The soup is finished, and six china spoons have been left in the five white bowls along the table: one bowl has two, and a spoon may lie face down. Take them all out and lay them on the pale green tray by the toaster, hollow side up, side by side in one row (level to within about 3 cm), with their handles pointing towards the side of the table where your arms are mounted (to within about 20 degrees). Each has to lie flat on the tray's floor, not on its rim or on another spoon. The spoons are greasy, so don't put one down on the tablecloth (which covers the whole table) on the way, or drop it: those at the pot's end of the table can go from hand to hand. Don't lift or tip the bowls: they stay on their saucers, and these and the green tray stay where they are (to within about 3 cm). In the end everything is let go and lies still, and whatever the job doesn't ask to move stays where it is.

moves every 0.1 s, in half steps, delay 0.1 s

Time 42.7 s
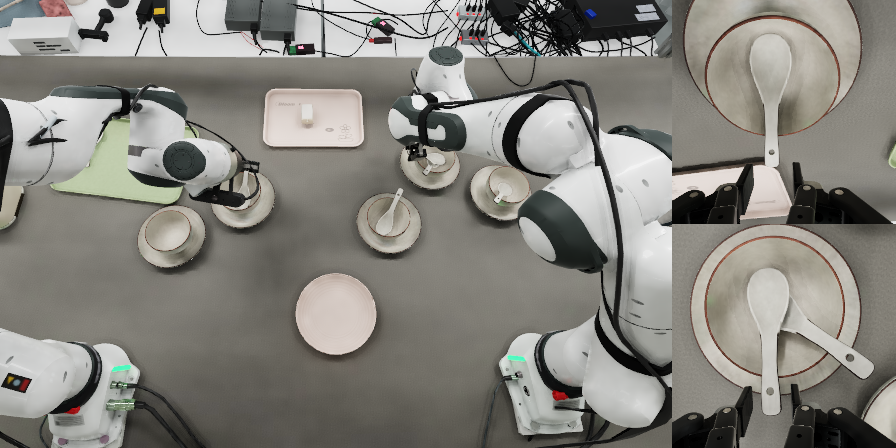C567 R563745409500600500509500400036e594618311 L448733390508586550401500516036e386603296

L509532520500502500500
L511546526
L511550528
L513548527498504498500
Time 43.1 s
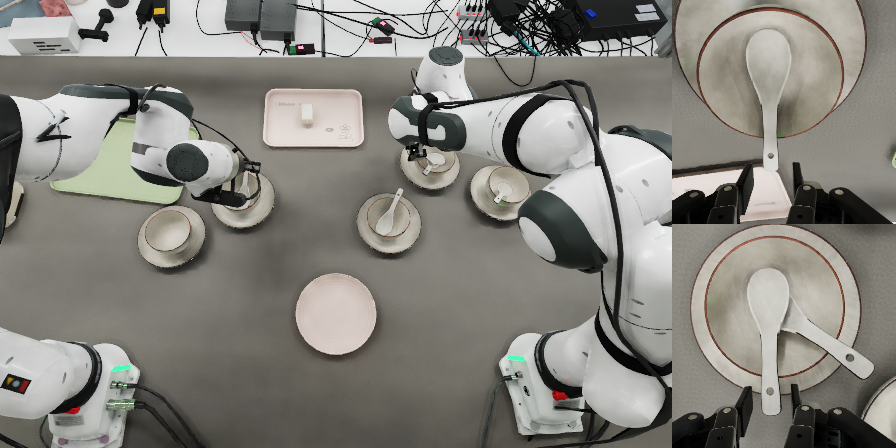C567 R563745409500600500509500400036e594618311 L448736392508586551401499516036e388605299

L511536522
L509524516
L508510512
L506502506
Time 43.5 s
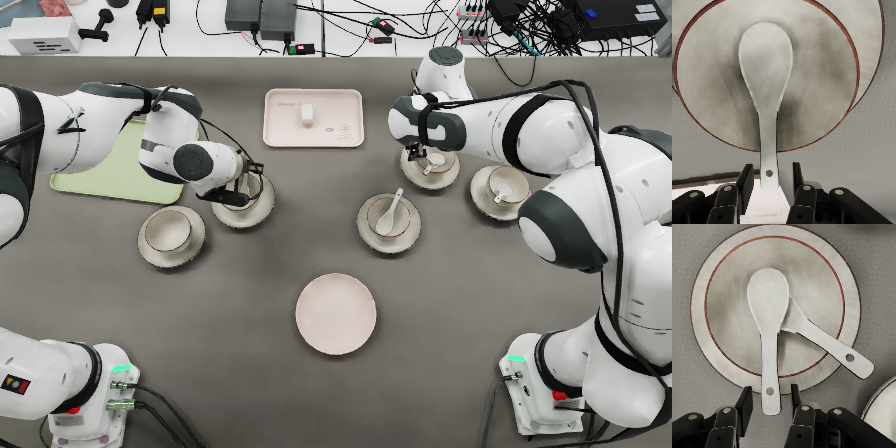C567 R563745409500600500509500400036e594618311 L449743395509586550402500518036e389609305

L506496502
L504496500
L504496500
L502496500
L502496500
L502496500
L502496500
hold
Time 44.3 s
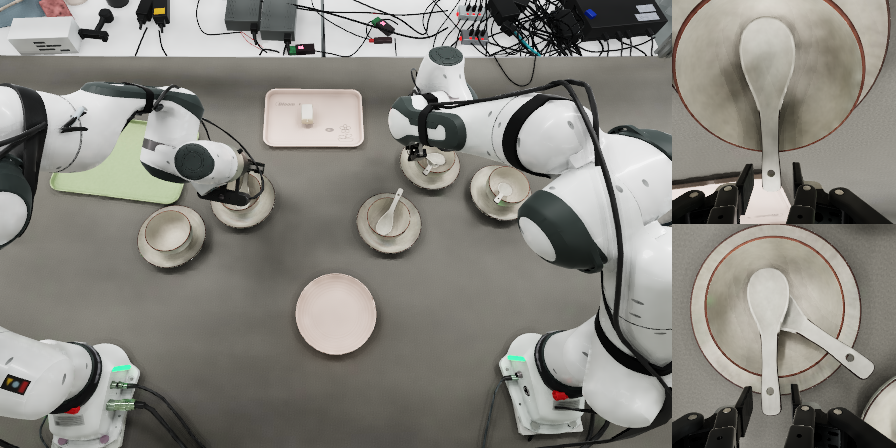C567 R563745409500600500509500400036e594618311 L450743396509586550402500518036e390609305

hold
hold
hold
R500498500500498500464 L498498500500500500464
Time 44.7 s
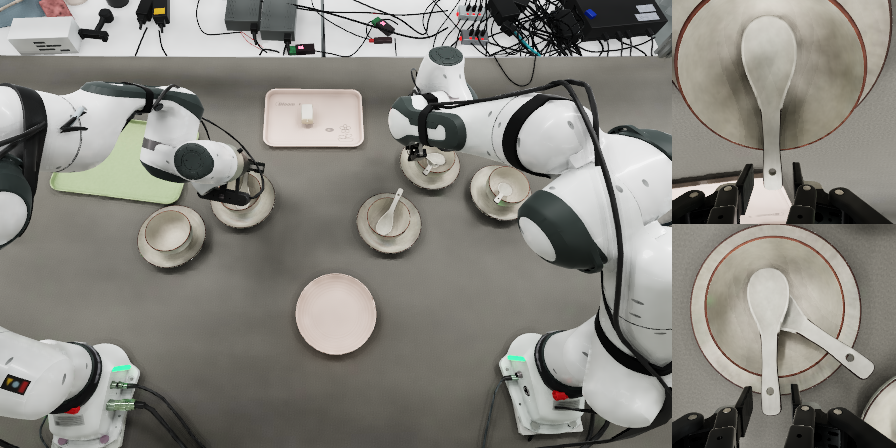C567 R563745409500600500509500400036e594618311 L450743396510586550402500518036e390609305

R500498500500498500464 L498498500500500500464
R500498500500498500464 L498498500500500502465
R500498500500498500479 L500498500500500502481
R500498500500498500484 L500498500500500502485
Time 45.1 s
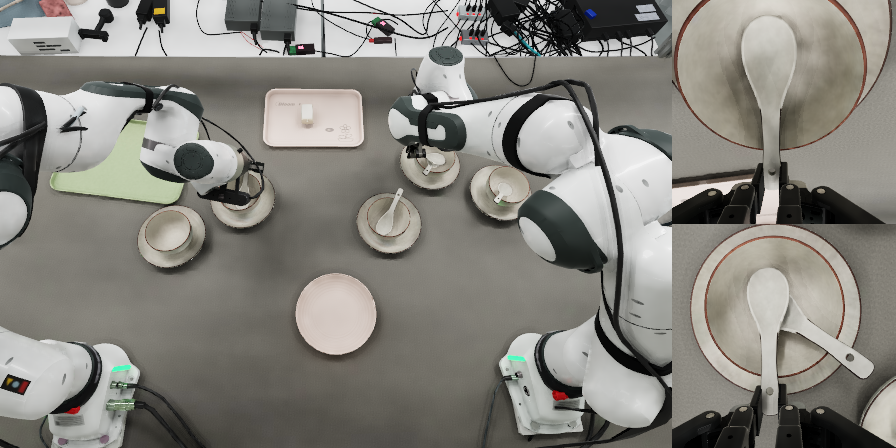C567 R563745409500600500509500400016e594618311 L450743396510586550402500518016e389609305

R500498500500498500484 L500498500500500502485
R500498500500498500484 L500498500500500502485
L500498498
L498498498
L498500498
L498500500
R502486498 L498486500
R502474498 L498474500
R502436498 L498436498
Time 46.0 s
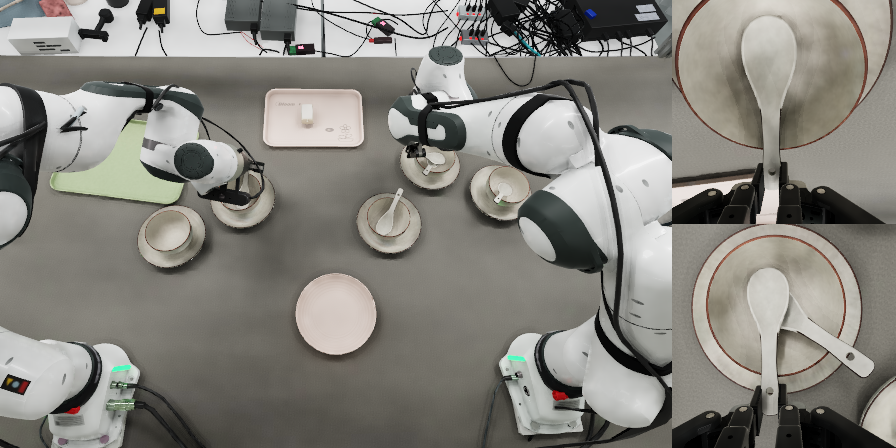C567 R562745409500600500510500400016e594617311 L450742396510586550402501518016e389609305

R504400496 L496400496
R496372488500468504490 L464370495496482492490
R491356482502436508490 L428354489493464486490
R477376471506404512490 L376396485483434473490
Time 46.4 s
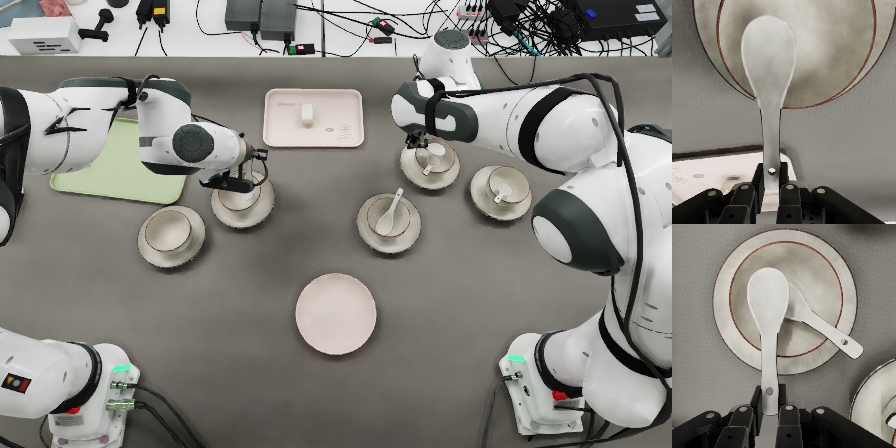C567 R560733410497600500518501402016e598614309 L453730399511586549401505514016e387605300

R467402463509388516490 L343444482477414463490
R456438456513378517490 L331494477472398457490
R450464448515376517490 L337528478470392455490
R442484448521376517490 L347540482470386453490
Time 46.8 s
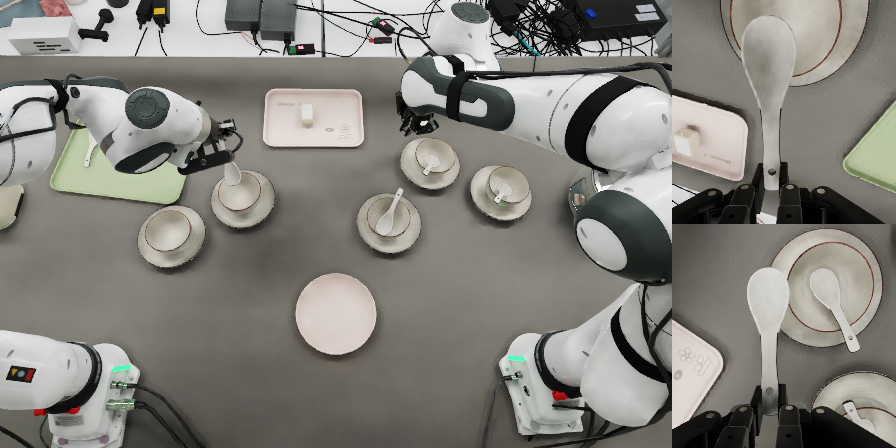C567 R553716407486599501568510427016e606607304 L433719401508589544408523470016e381599289

R434494449525376519490 L356540486470382455490
R430500449529378521490 L356536490472380457490
R428502449531378521490 L358534493471378461490
R430500449535380521490 L358534493473378463490
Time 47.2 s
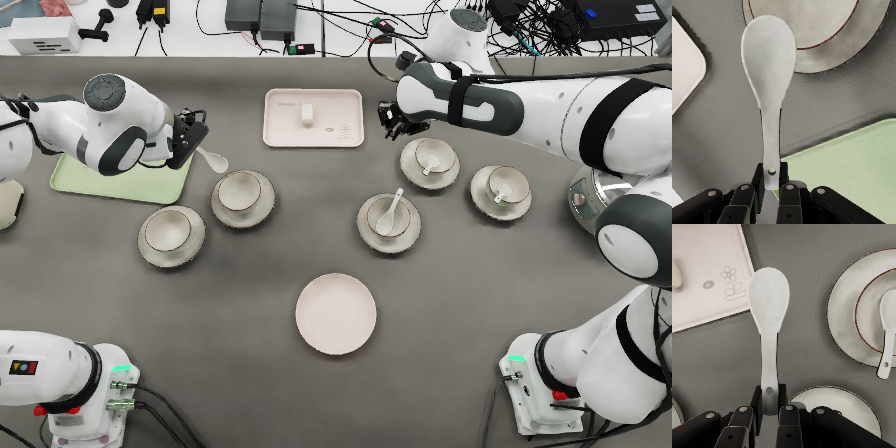C567 R542714401476597501596524487016e609605302 L412725401506593535448533421016e378599289

R430498449537382521490 L360536493473376465490
R430498449543384522490 L362536497473376467490
R432498449545384522490 L366538501473374469490
R432498449549386522490 L368540509475374471490
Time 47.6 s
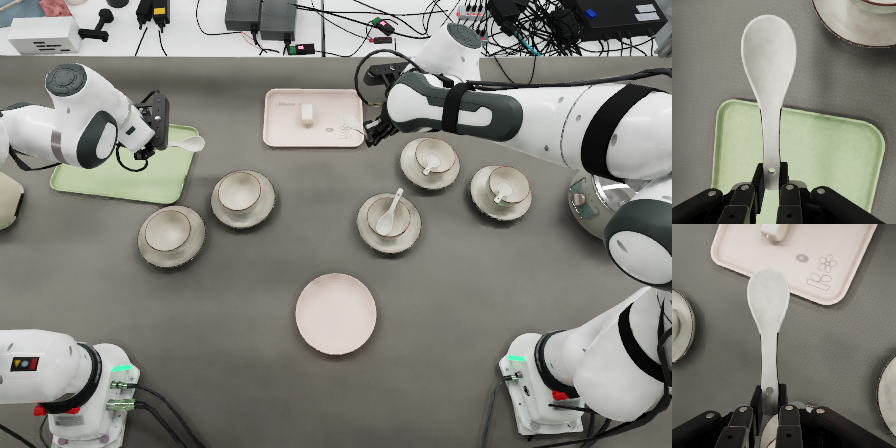C567 R529714396464593502580530552016e610604301 L390729401503596527511526404016e374599290

R434498449553388520490 L369542513475374473490
R426498447557392520490 L369544515475372475490
R418498445559394520490 L369544515477372479490
R406498438544424514490 L367548517477372481490
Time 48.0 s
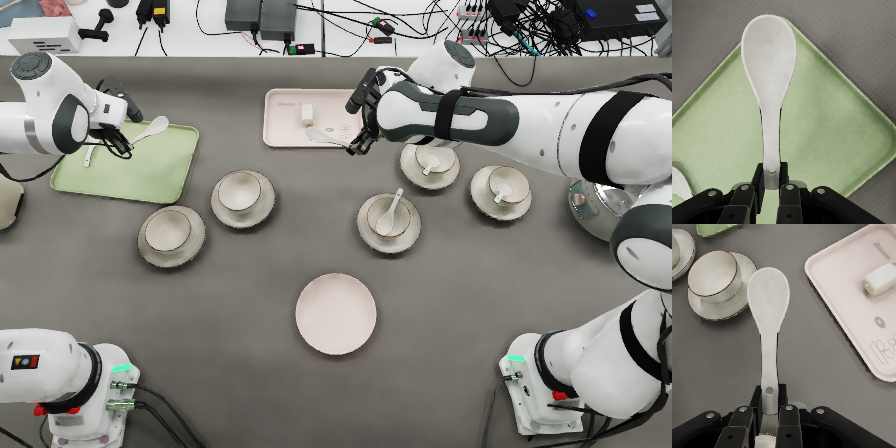C567 R516713390452588502532515594016e610604301 L369734402501599517570512430016e371601295

R398500434528454507490 L365552517479374485490
R404502442512480502490 L379574517482398487490
R410508452506492502490 L391594516486424491490
R433512471 L429608513490454492490
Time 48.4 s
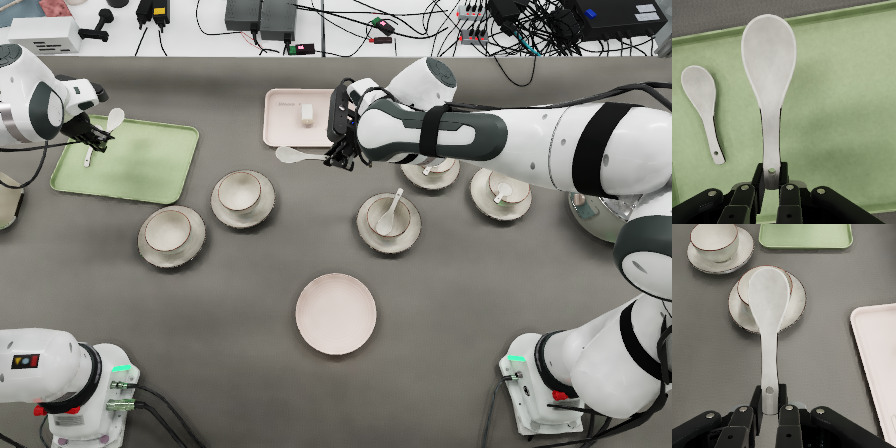C567 R502710379447585502505501600016e608604299 L348740403498600509598503480016e367606303

R450518488 L458612510492474494490
R470522501498506498490 L484594511496486496490
R482524509498506496490 L498574510498492496490
R488524510496506496490 L504552508500494496490
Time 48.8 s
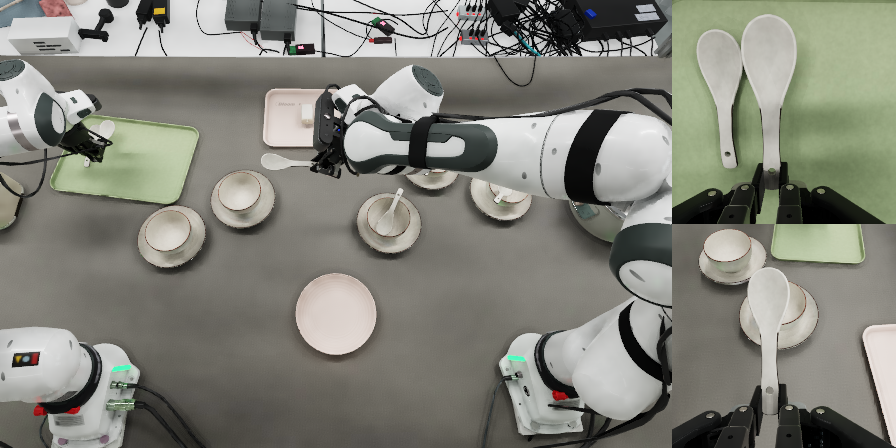C567 R496709376446584502502499600016e606604298 L340755404498600505600502493016e365613313

R490522510498506496490 L504536506500496494490
R492522508498506496490 L504520504500496494490
R492522508498506496490 L504512504500496494490
R492522508498506496490 L504508502500496494490
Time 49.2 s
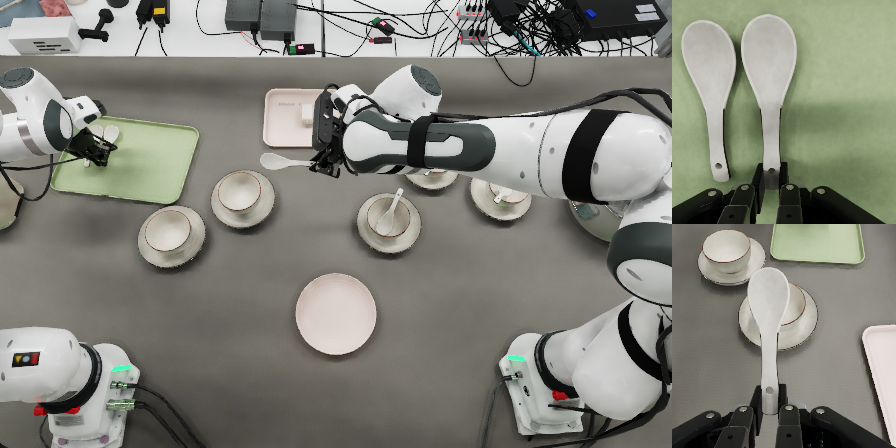C567 R495709376446584502502499600016e606604299 L340760404498600504600502494016e364616316

R492522508498506496490 L504506502500496494490
R492522508498506496490 L504508500500496496490
R492522508498506496490 L504508500500496496490
R492520506498506496490 L504508500500496496490
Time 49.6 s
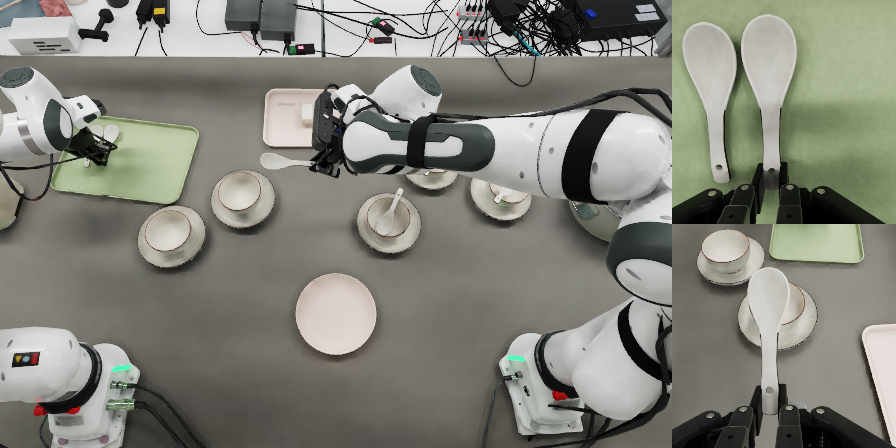C567 R495710376446584502503499600016e605605299 L340760404498600505600502494016e364616316

R494514504 L504508500500496496490
R496508504 L504508500
L504508500
R502498502 L502506500
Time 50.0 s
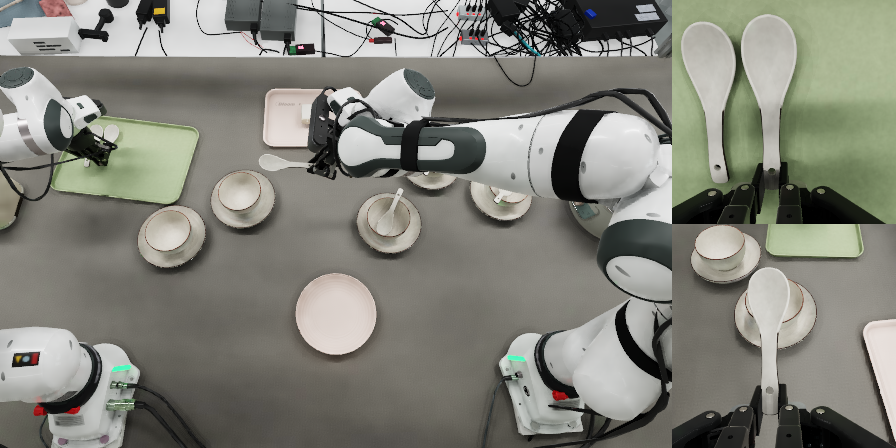C567 R494712376447585502505500600016e604606300 L341760404499600505600501495016e364616316

R504498502 L500504500
R504498502
R504498502
R504498502
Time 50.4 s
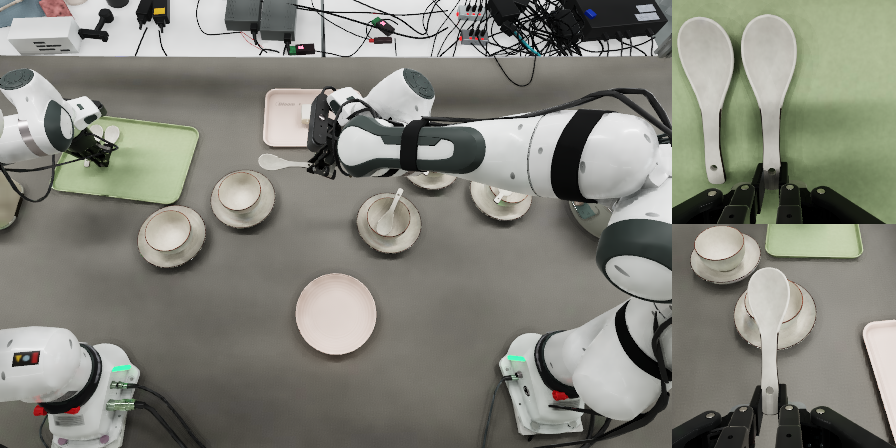C567 R494712377447585503505500600016e604606300 L341761404500600505600500496016e364617317

R504498502
R506498500
R504500500
hold
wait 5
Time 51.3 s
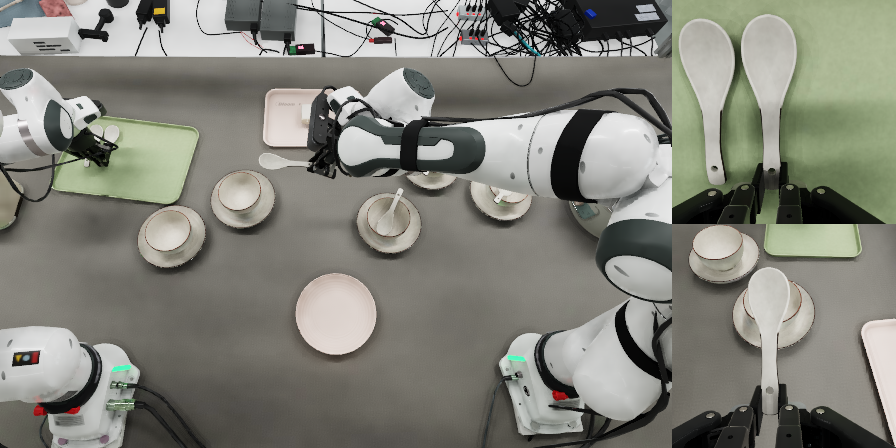C567 R494712377447585503505500600016e604606300 L341761404500600505600500496016e364617317

hold
L500500500500502500521
L500500500500502500521
L500500500500502500521
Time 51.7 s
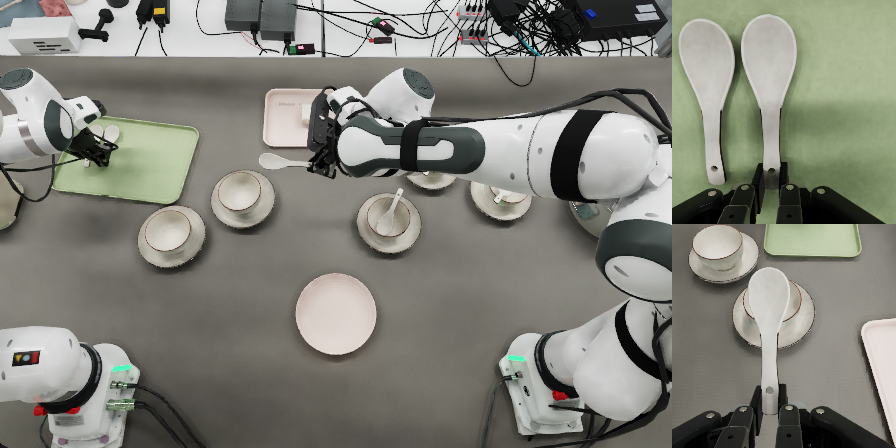C567 R494712377447585503505500600016e604606300 L341761404500600505600500496020e364617317

L498500500500500500512
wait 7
L500486500
L500472500
L506432498
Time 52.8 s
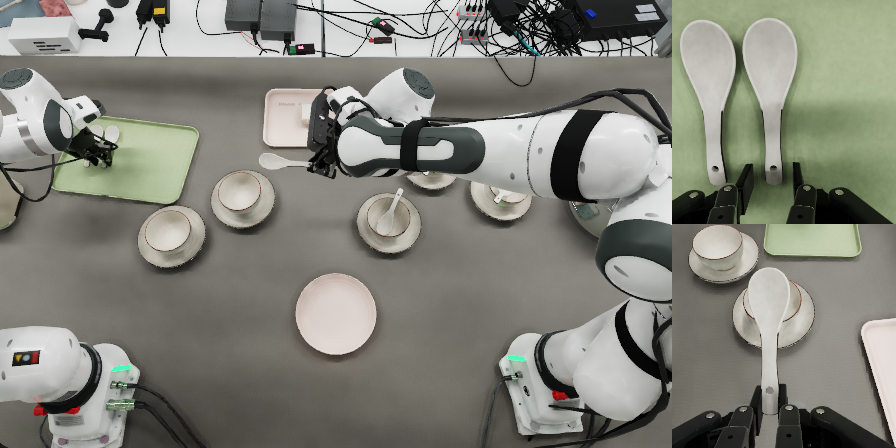C567 R494712377447585503505500600016e604606300 L341760405500600505600500496037e364616316

L514394493
L549362480498490496500
L583346467498482494500
L626360453496464490500
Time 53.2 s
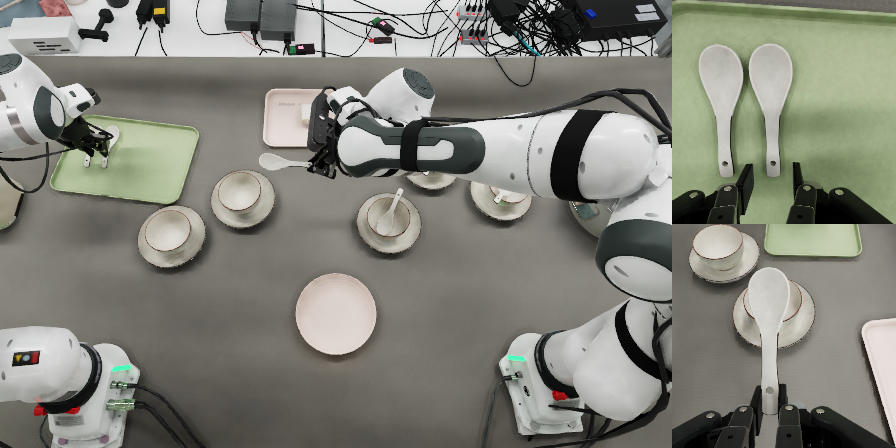C567 R494712377447585503505500600016e604606300 L343749407501600506600499498037e365612312

L654386440494452488500
L669412430491442484500
L671428429491438484500
L665434428489436484500
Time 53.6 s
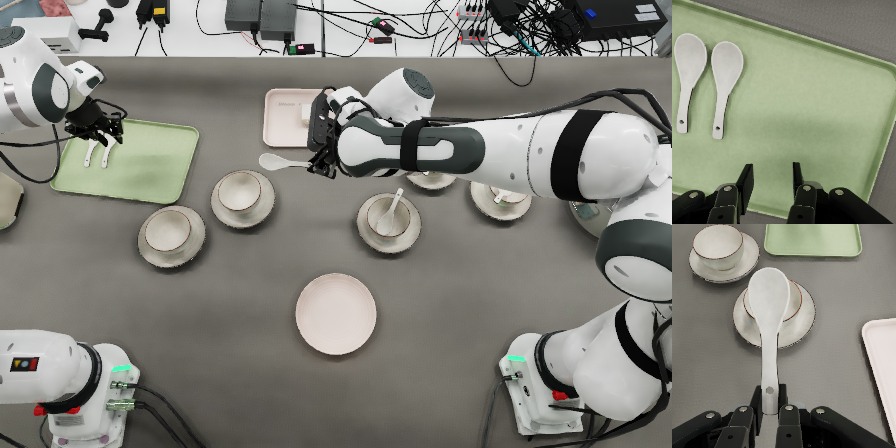C567 R494712377447585503505500600016e604606300 L365732404507600505597492521037e370604300

L661434430489436484500
L659430432487436483500
L659428432485436483500
L657428434485436485500
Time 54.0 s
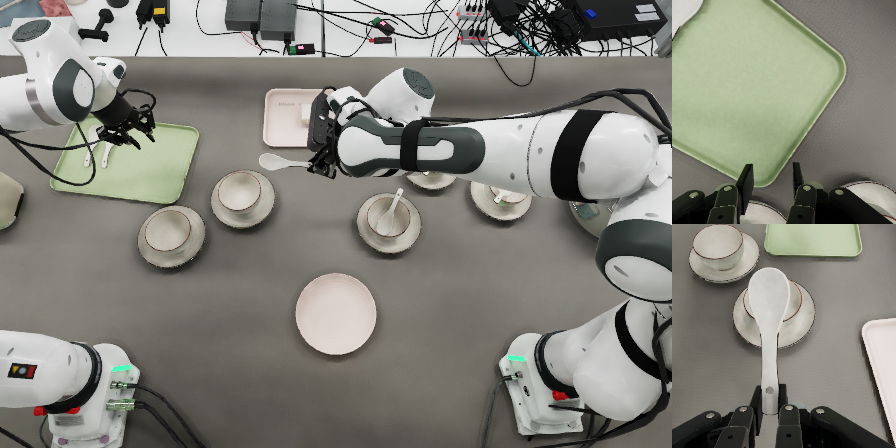C567 R494712377447585503505500600016e604606300 L390723398515599503585485551037e375600291

L657430434483436485500
L655430434483436485500
L653432434481436485500
L651432436478436487500
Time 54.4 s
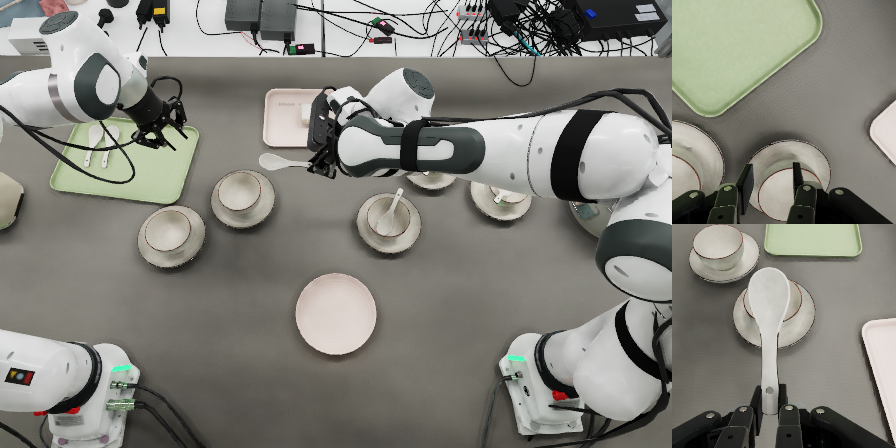C567 R494712377447585503505500600016e604606300 L416713392523597502563484576037e378597285

L650432440476436487500
L652430444476436487500
L654428450474438487500
L656434452474442487500
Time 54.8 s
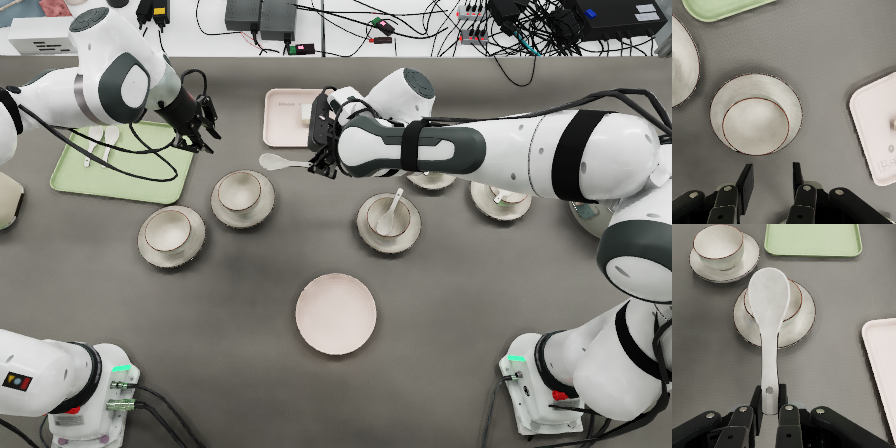C567 R494712377447585503505500600016e604606300 L440704385531595500534489593037e380596280

L658440454476448489500
L652464462482462493500
L647486472486474495500
L625514487490484498500
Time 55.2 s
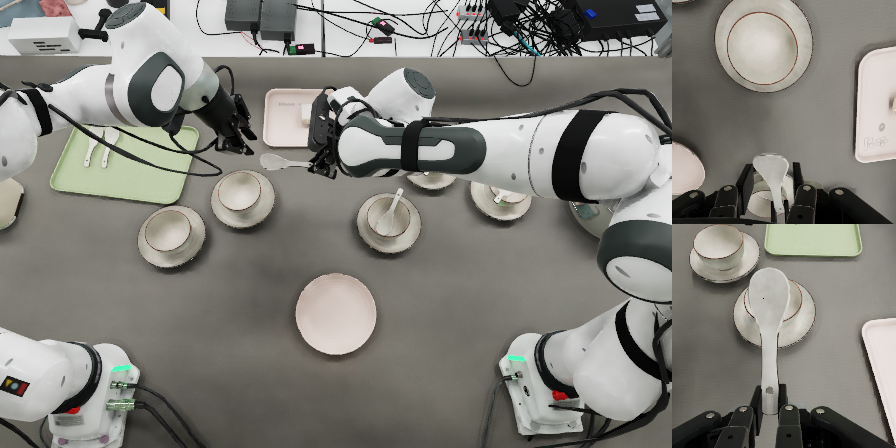C567 R494712377447585503505500600016e604606300 L464695378536593499510497599037e384596279

L606536500494490500500
L574540509496494502500
L552536512
L528522511
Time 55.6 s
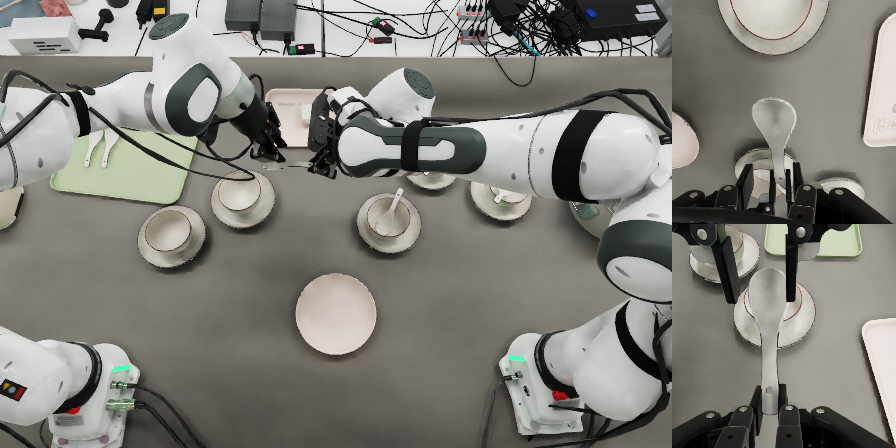C567 R494712377447585503505500600016e604606300 L480698376539592497506500600037e388599284

L512508510
L502502506
L500498504502498506500
L498500502502498506500
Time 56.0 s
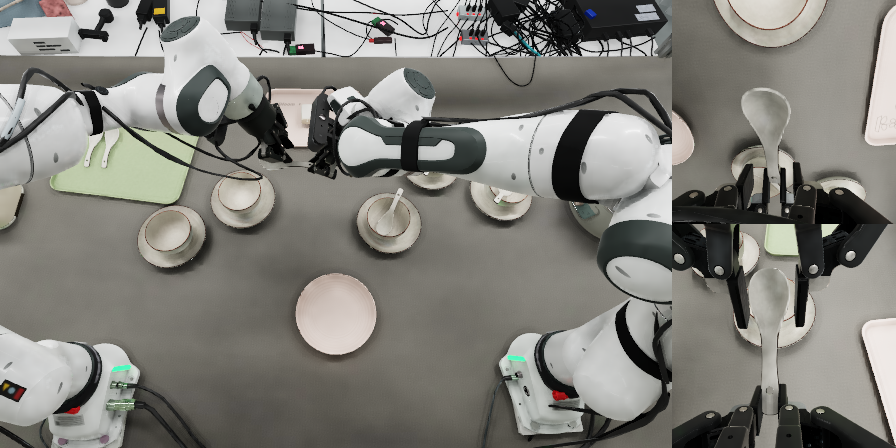C567 R494712377447585503505500600016e604606300 L482700377539592497506501600037e389600287

L498502500502498506500
L496504500502498506500
L496504500502498506500
L496504500502498506500
L496504500502498506500
L496504500502498506500
L498504500502498506500
L498502500
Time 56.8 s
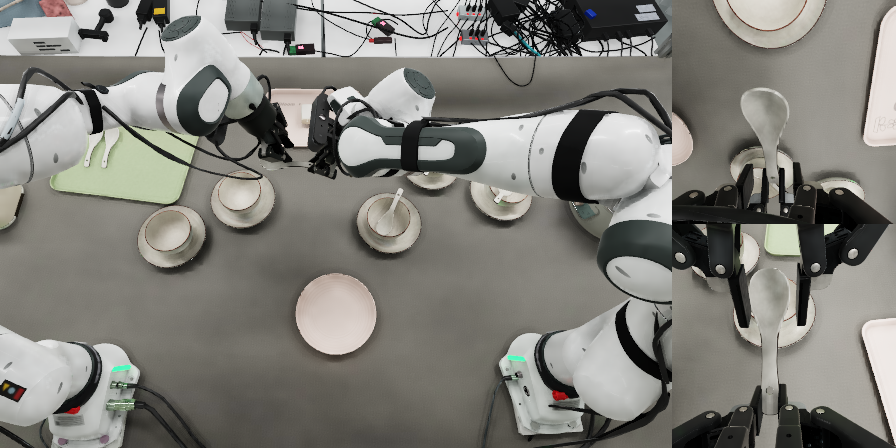C567 R494712377447585503505500600016e604606300 L482700377538592497506501600037e390600287

hold
hold
L496500504
L498500504
hold
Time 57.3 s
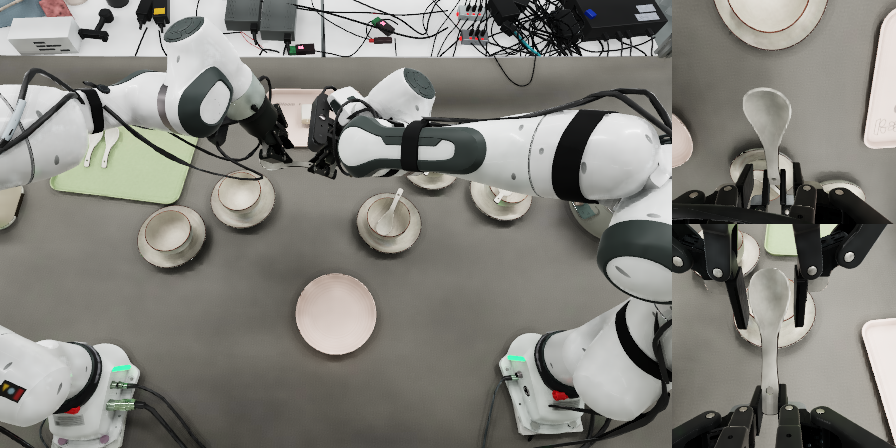C567 R494712377447585503505500600016e604606300 L482700377537593498505500600037e390600287

hold
hold
L504508498502500498500
L506516494504500498500
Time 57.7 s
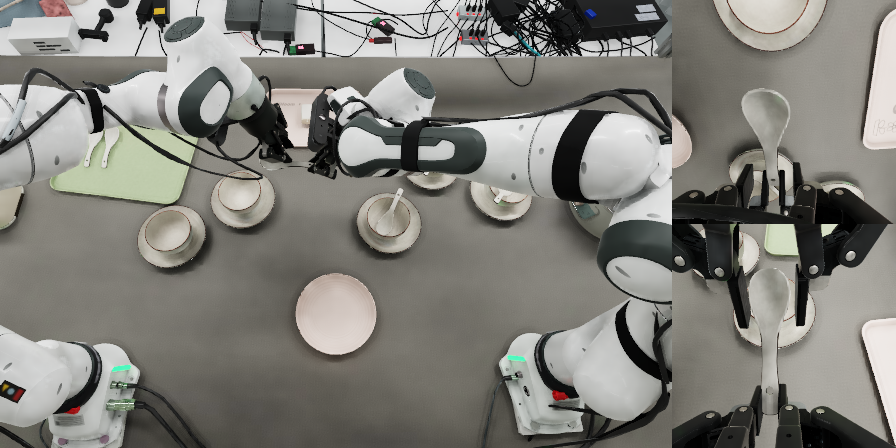C567 R494712377447585503505500600016e604606300 L482700377537593498505500600037e390600287

L512532490508500496500
L515548487510498494500
L515552487510500494500
L513550484506500496500
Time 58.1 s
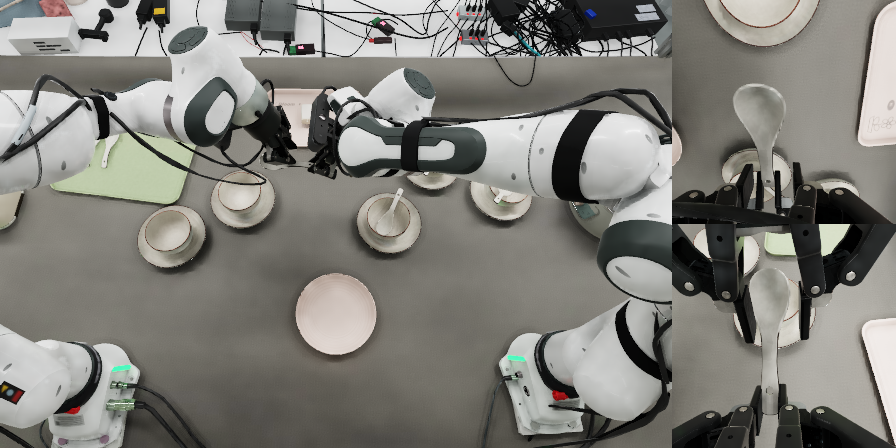C567 R494712377447585503505500600016e604606300 L484703378538592503504495600037e391600288

L509536486
L506524490
L502512492
L500508492
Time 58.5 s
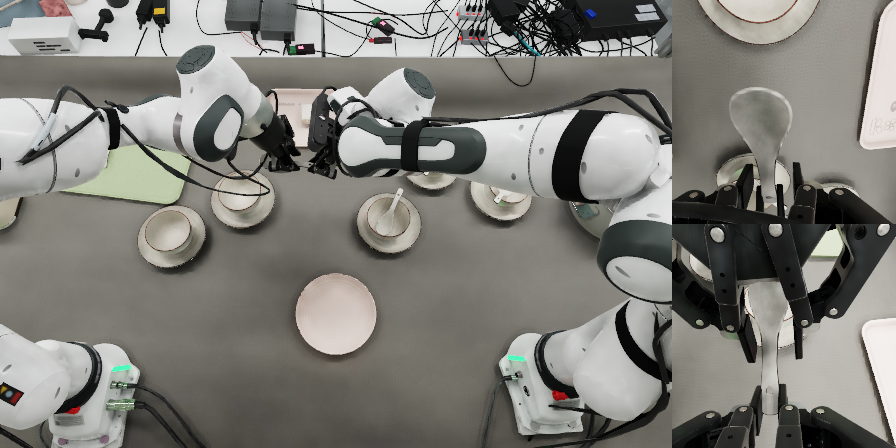C567 R494712377447585503505500600016e604606300 L486708377538592505504493600037e392601289

L500504492
L500504490
L498504490
L498504490
L498504490
L498504490
L498504490
L498504492
L498502492
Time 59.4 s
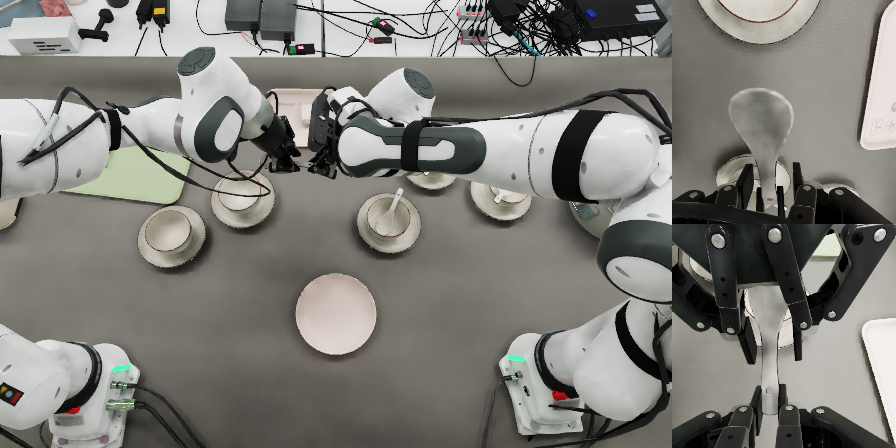C567 R494712377447585503505500600016e604606300 L486709377538592505504493600037e392601289

L496500496
L496498498
L496496498
L496496498
